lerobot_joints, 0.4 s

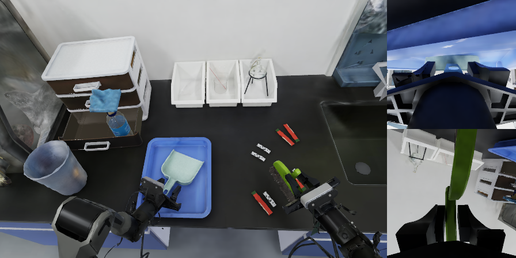R joints -11 66 -13 -53 -50 21, 295 -220 200, 88 45 -15, -47 86 -21, 16. L joints -18 105 -14 5 -58 -1, 319 178 38, 81 -34 -47, 38 92 0, 56. Camera -8 -4 852, 58 11 -81, 7 -99 -9
{"right_j1.pos": -11.5, "right_j2.pos": 66.5, "right_j3.pos": -13.3, "right_j4.pos": -52.7, "right_j5.pos": -50.3, "right_j6.pos": 20.9, "right_grip.pos": 19, "left_j1.pos": -17.7, "left_j2.pos": 105.2, "left_j3.pos": -13.6, "left_j4.pos": 5.1, "left_j5.pos": -58.0, "left_j6.pos": -1.2, "left_grip.pos": 66}

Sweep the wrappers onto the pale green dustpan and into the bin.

{"right_j1.pos": -11.5, "right_j2.pos": 66.5, "right_j3.pos": -13.4, "right_j4.pos": -52.7, "right_j5.pos": -50.3, "right_j6.pos": 20.9, "right_grip.pos": 12, "left_j1.pos": -17.8, "left_j2.pos": 105.1, "left_j3.pos": -13.6, "left_j4.pos": 5.2, "left_j5.pos": -57.3, "left_j6.pos": -1.5, "left_grip.pos": 18}
